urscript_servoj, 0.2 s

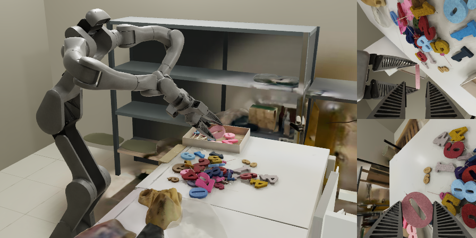R joints 39 -59 -110 -124 154 15 -32, 598 -17 157, 57 46 -68, -23 -70 -67, 65. L joints -43 56 148 -140 65 59 -20, 539 28 174, 81 -47 -34, 10 69 -72, 44. Camera 1018 -1670 832, -32 88 -34, 94 34 0
servoj([0.6779, -1.0355, -1.9187, -2.1652, 2.6802, 0.2624, -0.5509]) # right
rq_move(117) # right
servoj([-0.7510, 0.9799, 2.5897, -2.4411, 1.1309, 1.0332, -0.3514]) # left
rq_move(162) # left

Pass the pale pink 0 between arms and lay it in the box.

servoj([0.6793, -1.0332, -1.9156, -2.1680, 2.6809, 0.2645, -0.5498]) # right
rq_move(126) # right
servoj([-0.7503, 0.9799, 2.5905, -2.4405, 1.1317, 1.0313, -0.3540]) # left
rq_move(160) # left
